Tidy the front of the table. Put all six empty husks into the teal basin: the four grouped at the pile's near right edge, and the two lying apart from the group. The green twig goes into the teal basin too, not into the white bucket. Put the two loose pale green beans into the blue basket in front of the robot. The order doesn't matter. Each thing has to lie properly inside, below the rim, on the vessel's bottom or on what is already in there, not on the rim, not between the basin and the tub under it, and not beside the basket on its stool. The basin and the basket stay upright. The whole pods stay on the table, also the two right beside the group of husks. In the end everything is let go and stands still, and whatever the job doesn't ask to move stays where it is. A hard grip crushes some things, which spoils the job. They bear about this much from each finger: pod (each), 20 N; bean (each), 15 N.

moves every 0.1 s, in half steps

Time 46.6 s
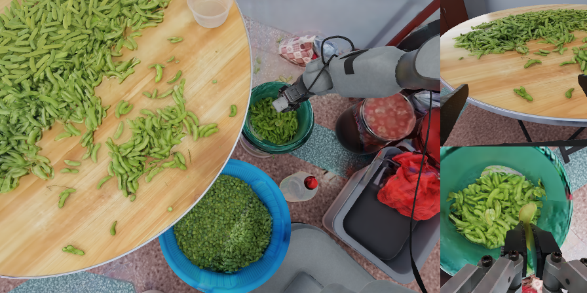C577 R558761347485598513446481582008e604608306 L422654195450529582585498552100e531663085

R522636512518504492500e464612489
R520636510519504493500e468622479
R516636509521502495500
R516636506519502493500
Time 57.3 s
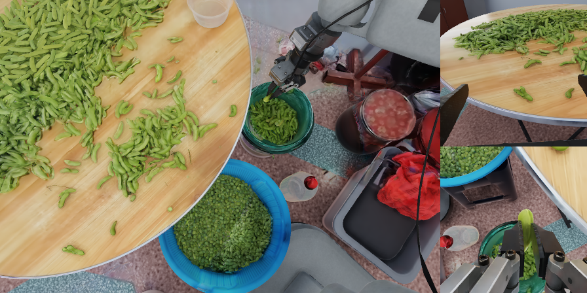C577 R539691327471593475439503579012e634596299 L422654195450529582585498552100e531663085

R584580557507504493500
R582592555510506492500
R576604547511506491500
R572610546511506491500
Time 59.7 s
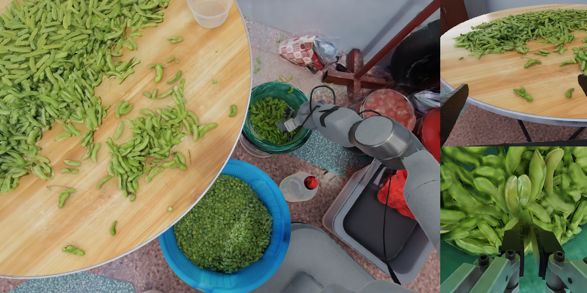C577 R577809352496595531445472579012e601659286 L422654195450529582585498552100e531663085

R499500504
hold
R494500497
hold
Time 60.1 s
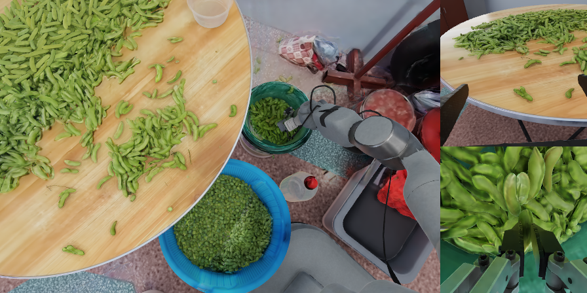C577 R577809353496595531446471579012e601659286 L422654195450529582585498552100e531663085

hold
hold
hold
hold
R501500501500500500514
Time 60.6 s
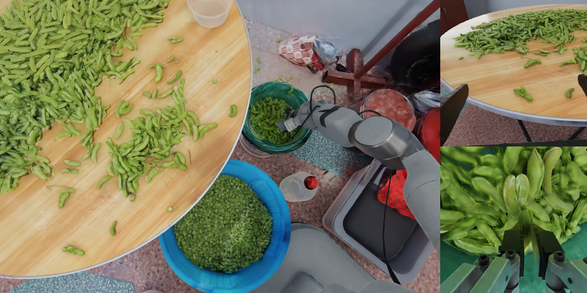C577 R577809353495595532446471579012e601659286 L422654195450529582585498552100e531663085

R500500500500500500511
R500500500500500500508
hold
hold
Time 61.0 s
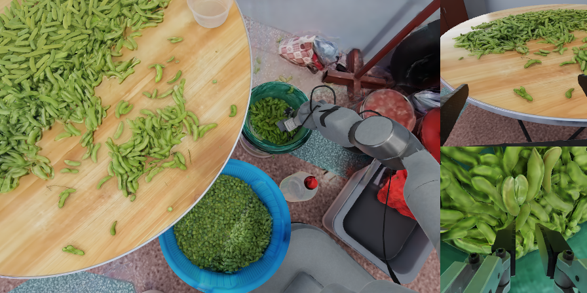C577 R577809353495595532446471579022e601659286 L422654195450529582585498552100e531663085

hold
hold
R499476499496500502500
R499452499493498502500
R496420502489498503500
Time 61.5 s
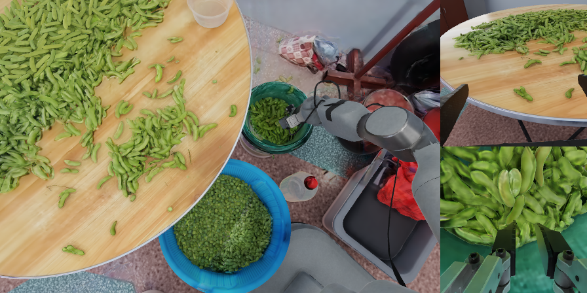C577 R578802353495596529447473580022e607651291 L422654195450529582585498552100e531663085

R487406491485496505500
R478384488483496506500
R480374487483496506500
R475368486482494508500e574414513
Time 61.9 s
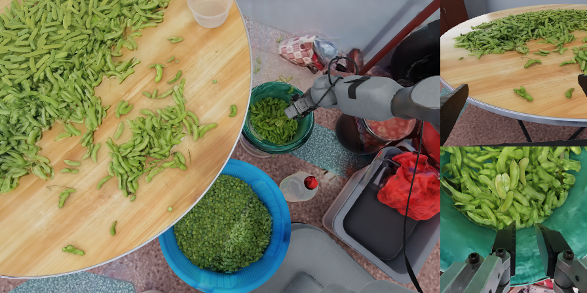C577 R577779352491598517447481582022e620632298 L422654195450529582585498552100e531663085

R475370486482494508500e568428502
R467366489483496509500
R467366489483496509500
R465368488483496509500
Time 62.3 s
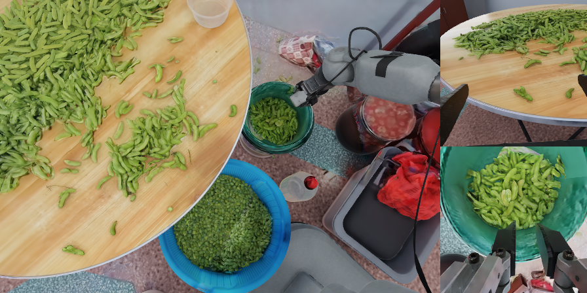C577 R573753348486599503446490583022e632619298 L422654195450529582585498552100e531663085

R463368488483496509500
R457368485485496511500
R455370484486496509500e531480487
R454374480486496509500e525488487
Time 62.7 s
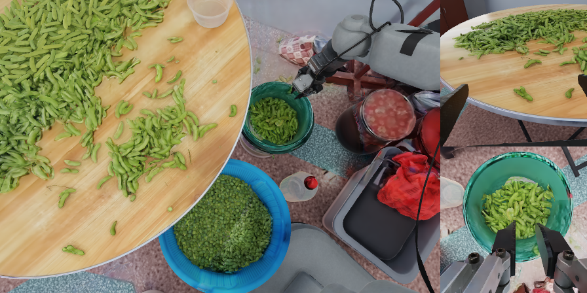C577 R567731345482598492444496583022e638612296 L422654195450529582585498552100e531663085

R448376477488498511500
R443382470486500509500
R436384469488498511500
R425392464488498511500
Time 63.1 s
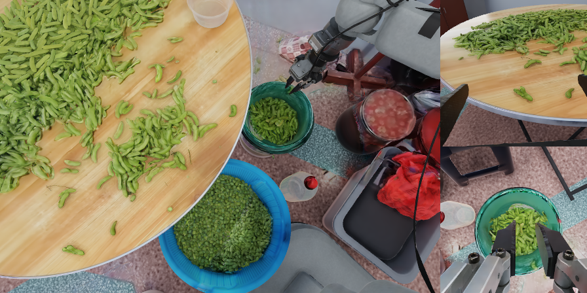C577 R556707339475595482444501583022e640609296 L422654195450529582585498552100e531663085

R420398457489500509500
R408410449492502509500
R401420445493502507500
R395440437495504506500
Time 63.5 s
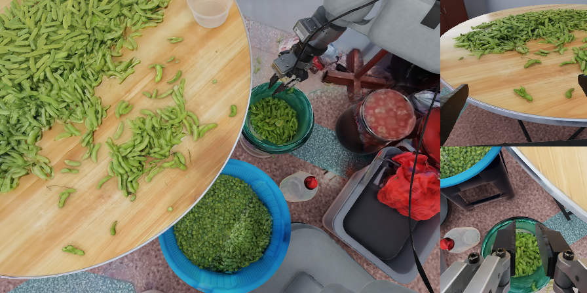C577 R536687328469592476447504585022e635608298 L422654195450529582585498552100e531663085

R389452435496506504500
R389472432499506501500
R383482432500508500500
R399494436500508500500
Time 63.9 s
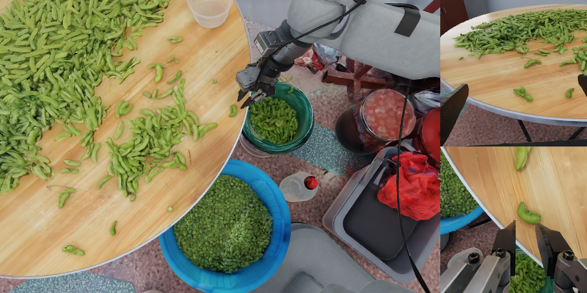C577 R513682316467592478454505588022e626608302 L422654195450529582585498552100e531663085

R412502445501508501500e447520514
R436508458501506499500
R447510460500504497500
R466508478
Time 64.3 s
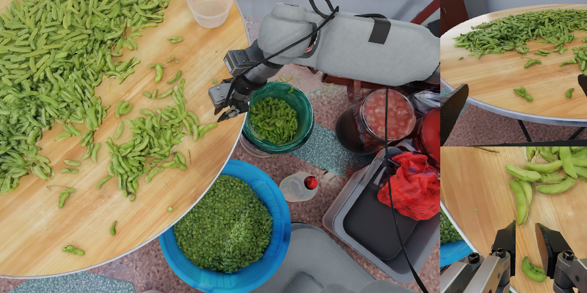C577 R500683307465591479458505591022e617606305 L422654195450529582585498552100e531663085

R482510490504502496500
R493506496
R500504497
hold
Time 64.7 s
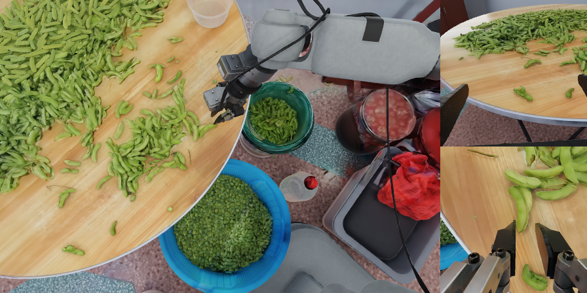C577 R498684306466592481459504591022e614601305 L422654195450529582585498552100e531663085

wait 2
R496518496
R490532493
R490540491
R491538495
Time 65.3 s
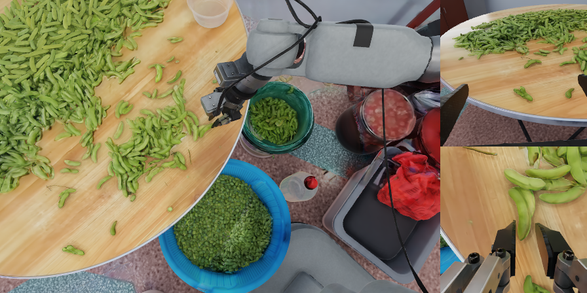C577 R496688305466592481459504591022e612603306 L422654195450529582585498552100e531663085

R496530499e487488502
R500524500e490480502
R503516506
R502514504
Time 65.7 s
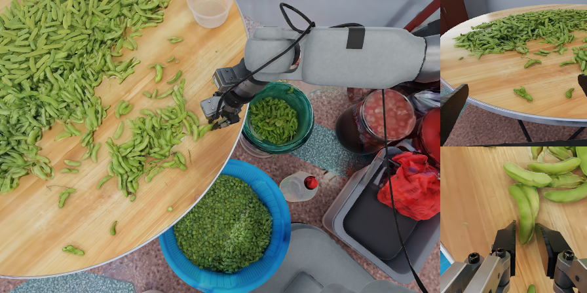C577 R496693305466592481459504591022e611601306 L422654195450529582585498552100e531663085

R499508501500500500495
R501506501500500500495e497490500
R500502500500500500492e497490500
R500500503500500500492
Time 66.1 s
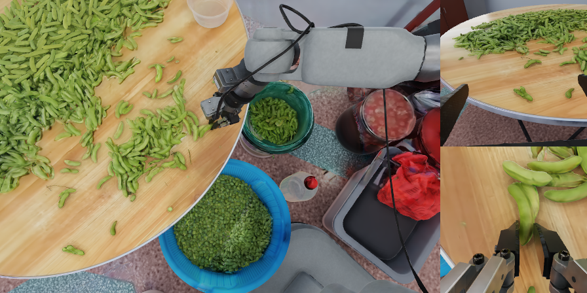C577 R496694305466592481459504591016e610600306 L422654195450529582585498552100e531663085

R499500501500500500492
R499500501500500500494
R500500500
hold
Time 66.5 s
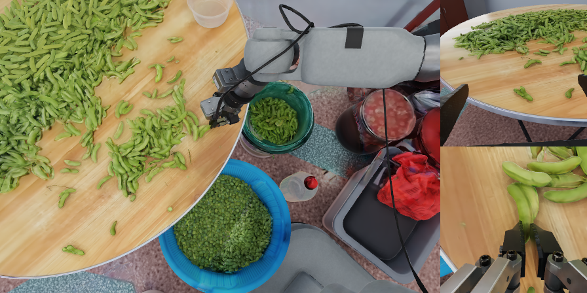C577 R496694305466592481459504591010e610600306 L422654195450529582585498552100e531663085

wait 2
R506500503
R512498505
R513488506
R510478507e507470498
R510452507e511458497
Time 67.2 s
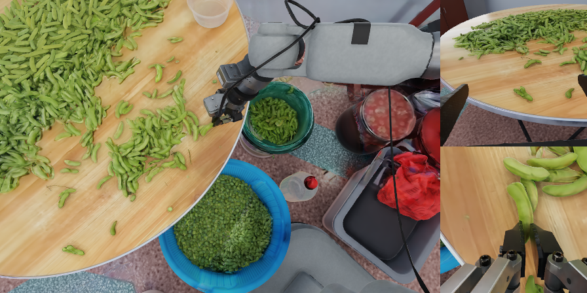C577 R498691306466592480459505591010e612597306 L422654195450529582585498552100e531663085

R515432508
R510450504
R503484503
hold
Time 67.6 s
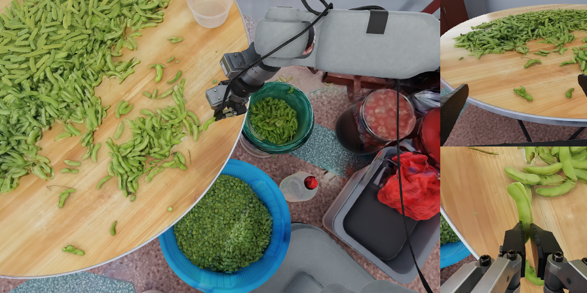C577 R499683307466592481459504591010e615593305 L422654195450529582585498552100e531663085

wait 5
R520496510500496500500
R539490525499494501500
R565486548500492503500
R578488560500490503500
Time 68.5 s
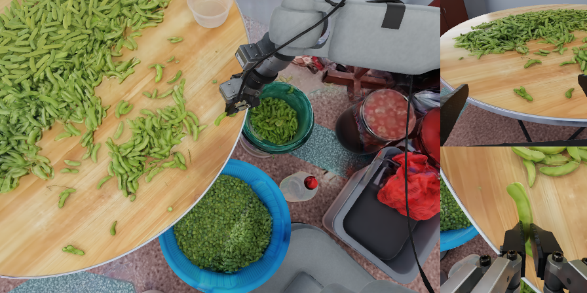C577 R507682310467592478454504589010e619593304 L422654195450529582585498552100e531663085

R596498570499492501500
R603508577500492500500
R606526580503492500500
R600538574504494498500
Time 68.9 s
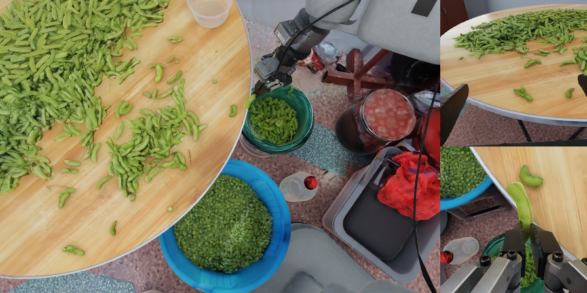C577 R527684324468592476446503584010e629593301 L422654195450529582585498552100e531663085

R598560567507496495500
R592576562508498494500
R583592554510500492500e517532494
R576600550511502491500e511536497
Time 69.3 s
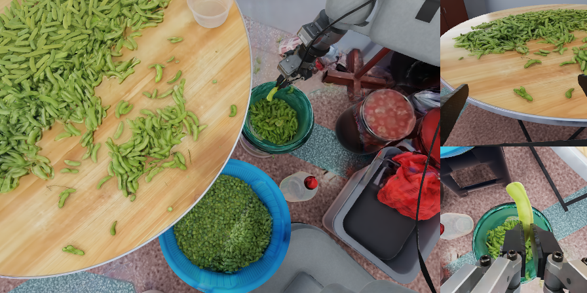C577 R545698336473594481443501582010e634598299 L422654195450529582585498552100e531663085

R563606541512502492500
R556612540515502492500
R553620531517502491500
R548622525515502489500
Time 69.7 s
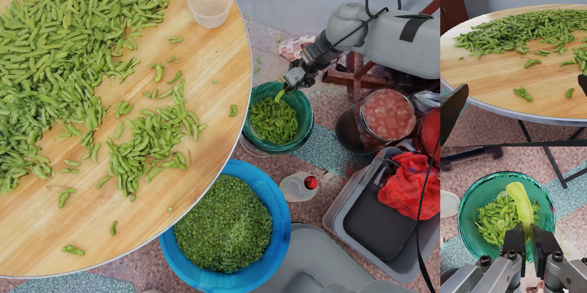C577 R557723345478597493444493583010e633604299 L422654195450529582585498552100e531663085

R541624518515502492500
R536626519515502492500e480552504
R536630514517504491500e479562502
R526628516518506492500
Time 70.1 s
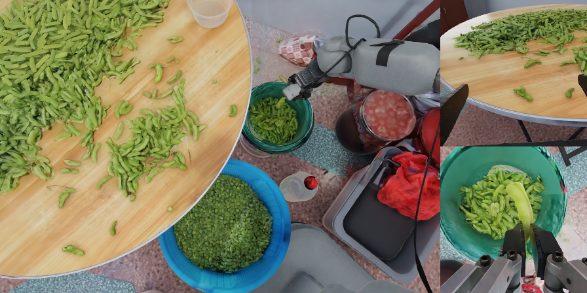C577 R563749350483598506445486582010e628614300 L422654195450529582585498552100e531663085

R526630510518504492500
R525630512519502493500
R527634509519502493500
R527634509518504492500e455596481
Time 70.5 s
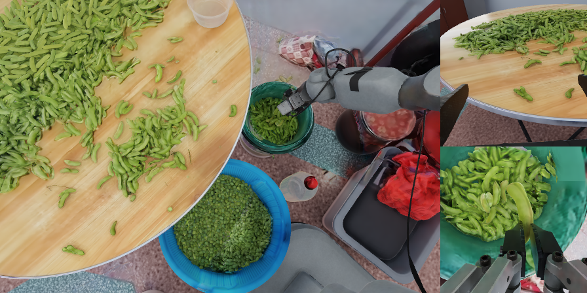C577 R566775352487597520445476580010e618628300 L422654195450529582585498552100e531663085

R524632506518506492500e453606471
R520630510521506495500
R517616508518504495500
R519600509515504495500
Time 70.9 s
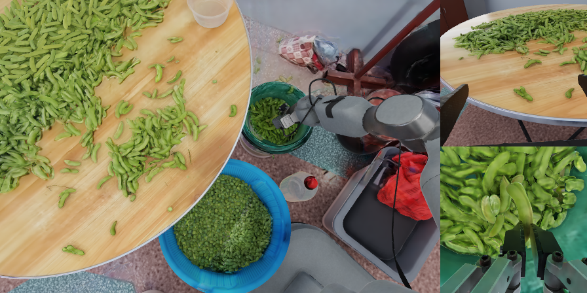C577 R568797352491595531446469578010e608646294 L422654195450529582585498552100e531663085

R516572515513504498500
R516558512513504498500
R515538516510504498500
R509528508506504500500
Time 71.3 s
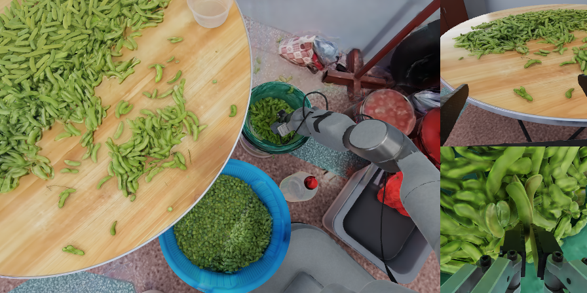C577 R569810353493592539446464576010e598660284 L422654195450529582585498552100e531663085

R506510511
R504502504
R502500504
hold
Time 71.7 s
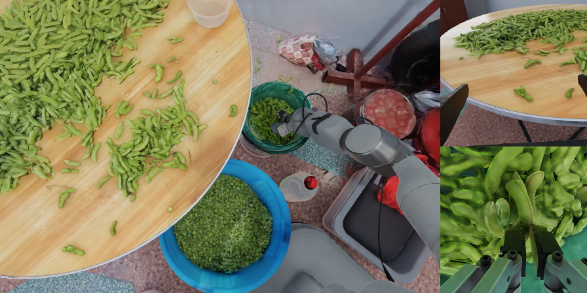C577 R570811354493592540446463576010e597662282 L422654195450529582585498552100e531663085

hold
hold
hold
hold
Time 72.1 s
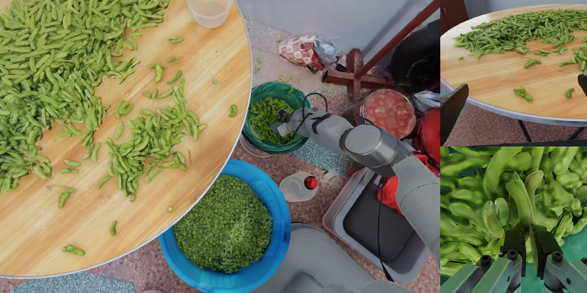C577 R570811354493591540447463576010e597663282 L422654195450529582585498552100e531663085

hold
hold
hold
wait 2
R499500499500500500508
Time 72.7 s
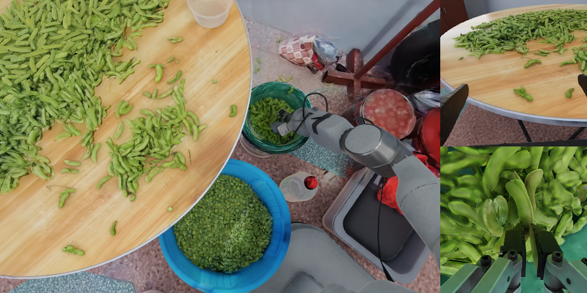C577 R570811355493591540447463576010e597663282 L422654195450529582585498552100e531663085

R499500499500500500508
R500500500500500500506
hold
hold
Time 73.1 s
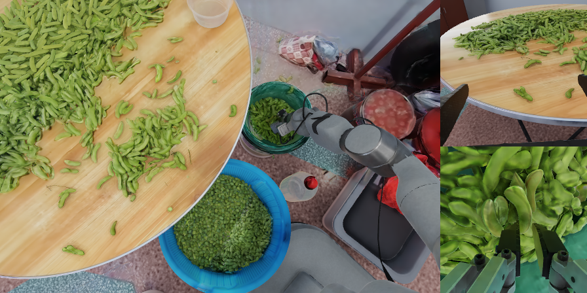C577 R570811355493591540447463576016e597662283 L422654195450529582585498552100e531663085

hold
hold
R499476499497498500500
R499454499493498502500
R494422500487498502500
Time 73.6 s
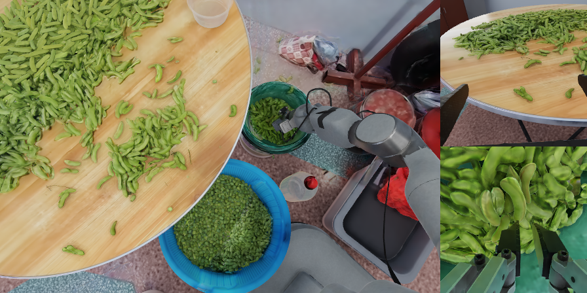C577 R571807355493592538448464577016e601657287 L422654195450529582585498552100e531663085

R485408492485496502500
R477388490483494506500
R478380488481494507500
R481374491482496505500
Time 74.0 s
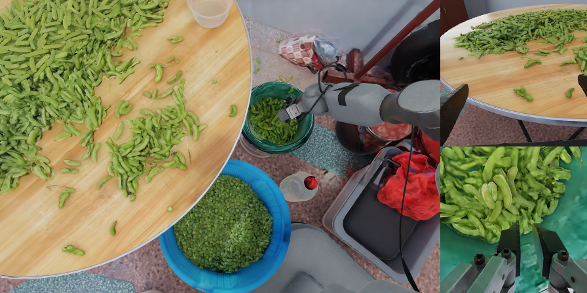C577 R570783353490597524447474581016e616635298 L422654195450529582585498552100e531663085

R475372491482496505500e569424511
R475372488481494507500e567436501
R470370494483496509500
R470370494485496508500
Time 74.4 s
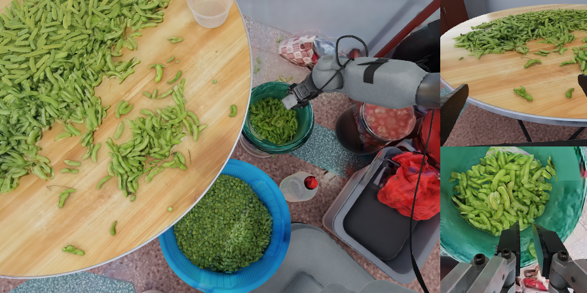C577 R567758350487599510446485583016e628622299 L422654195450529582585498552100e531663085

R470372492485496508500
R467372492483496509500
R467372489483496509500
R461374489486496509500
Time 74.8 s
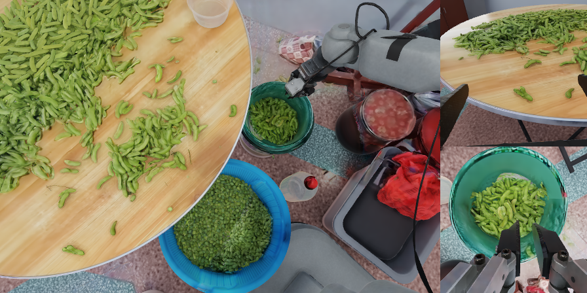C577 R562733347482598497444493583016e634613298 L422654195450529582585498552100e531663085

R458376487486496509500e519486493
R454378480486496509500e513492495
R451382480486496509500
R443388473486496509500
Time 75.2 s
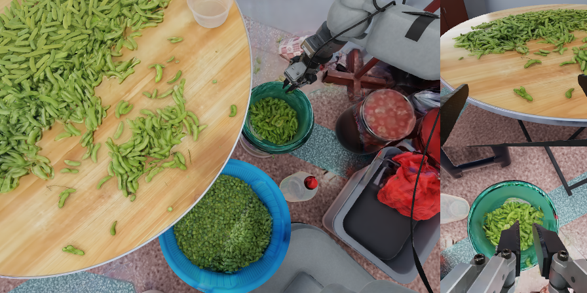C577 R553710341477596485442499582016e636610297 L422654195450529582585498552100e531663085

R435390474488496511500
R424400461489496509500
R419408459490496508500
R408422449490496508500
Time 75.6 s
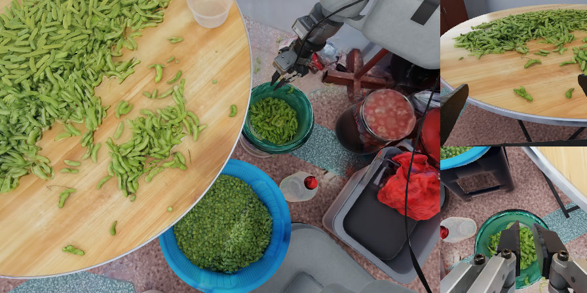C577 R539691333472593476441503581016e632608300 L422654195450529582585498552100e531663085

R402434447493496507500
R398452440496496504500
R392464437497498503500
R391480436
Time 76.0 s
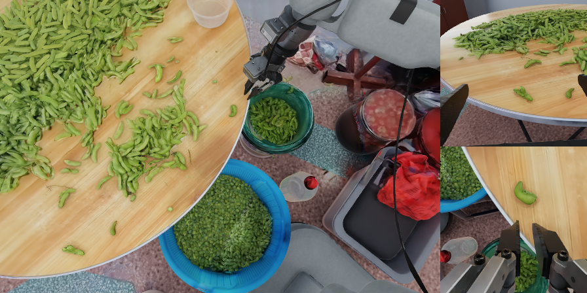C577 R518682322470591473440505580016e622607303 L422654195450529582585498552100e531663085

R392490435
R405500441
R417506449503500500500
R439510463
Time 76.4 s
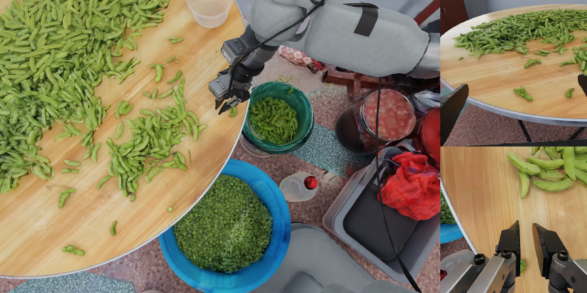C577 R500682311470592474441504580016e611609306 L422654195450529582585498552100e531663085

R450510466
R466508480
R475506488501500499500e476486503
R489504498e487484502
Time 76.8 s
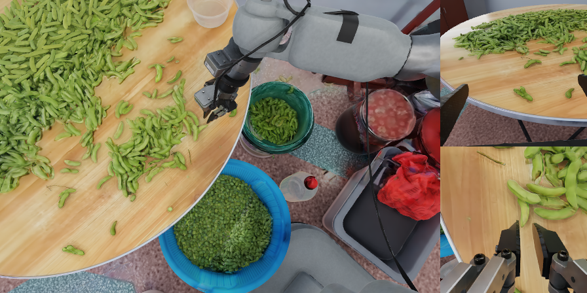C577 R493684306470592473440504580016e605609306 L422654195450529582585498552100e531663085

R497502503
R502502504
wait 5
R494514497
R488530495
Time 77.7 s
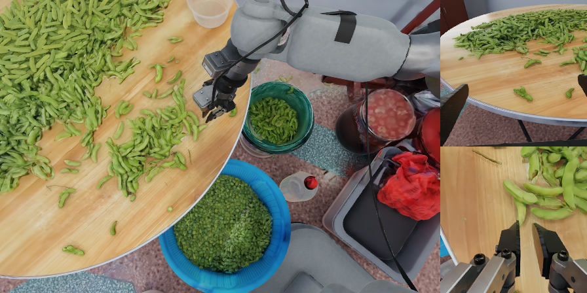C577 R492685307470592475441503581016e604608306 L422654195450529582585498552100e531663085

R489538488
R492538488
R495530493
R497524494
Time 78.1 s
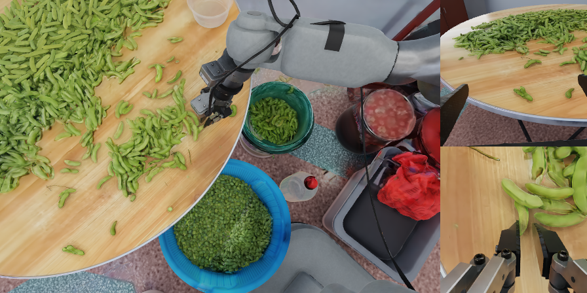C577 R491692306471592475441503581016e603610306 L422654195450529582585498552100e531663085

R498518496e494492500
R500516497e496488502
R501508501501500499495
R499502499500500500495
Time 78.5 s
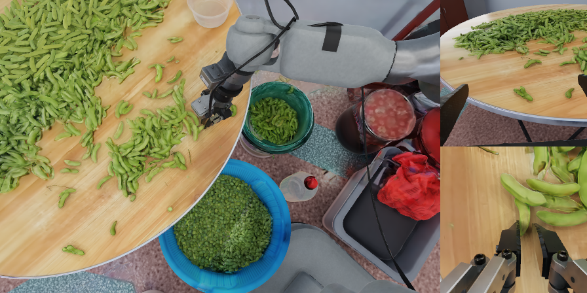C577 R491694306471592475441504581014e602609306 L422654195450529582585498552100e531663085

R497500497500500500493
R498500496500500500494
R498500496500500500495
R498500496
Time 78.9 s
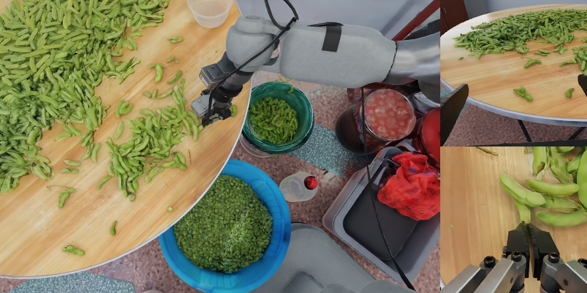C577 R491694306471592475441504581005e602609306 L422654195450529582585498552100e531663085

hold
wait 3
R509498505
R516496512
R516486512
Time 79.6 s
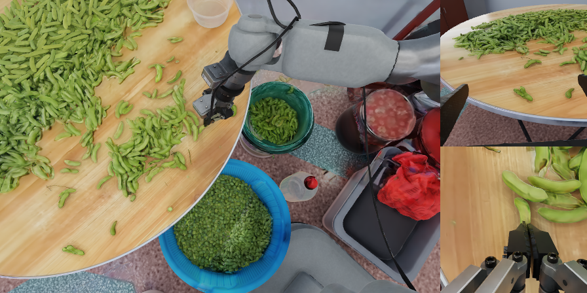C577 R493693306471592474441504581004e603609306 L422654195450529582585498552100e531663085

R512478511
R512452511
R515432513
R508450515
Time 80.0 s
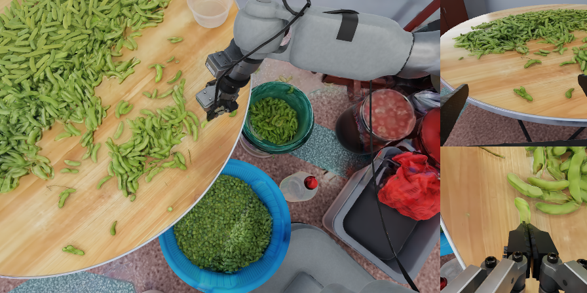C577 R495684307471592474441504581004e606606306 L422654195450529582585498552100e531663085

R502480510
R504500504
R504502504
R504502504
R503500503
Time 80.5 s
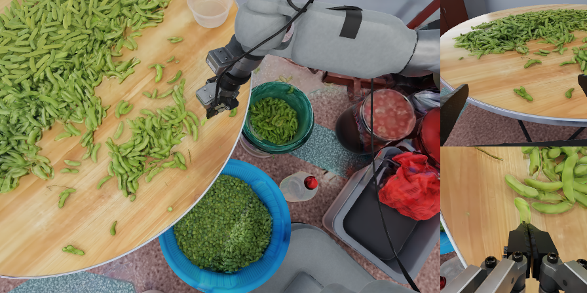C577 R495683308470592474441504581004e606605306 L422654195450529582585498552100e531663085

hold
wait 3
R522496512
R541492523499498501500
R569490540
